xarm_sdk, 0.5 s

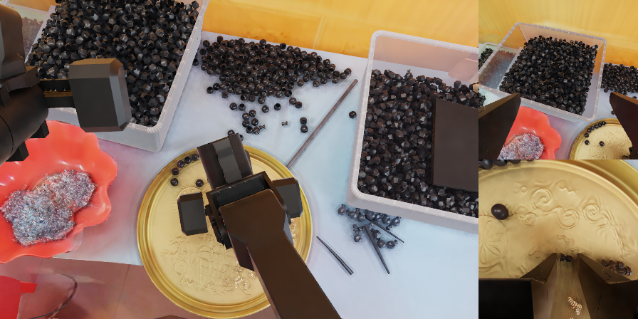R 320 39 18, 32 12 -94, 36 -93 0, 18. L 341 243 316, 73 19 -65, 24 -97 -1, 86. Camera 166 6 657, 34 7 -94, 20 -98 0
right.set_servo_cartesian([319.6, 39.3, 17.7, 179.7, -20.0, 21.0])
right.set_gripper_position(179)
left.set_servo_cartesian([340.7, 242.7, 315.9, -179.1, -49.3, 13.4])
left.set_gripper_position(850)

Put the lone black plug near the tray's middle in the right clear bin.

right.set_servo_cartesian([319.2, 39.2, 22.0, 179.7, -20.0, 21.0])
right.set_gripper_position(7)
left.set_servo_cartesian([340.5, 242.8, 315.8, -179.2, -49.3, 13.4])
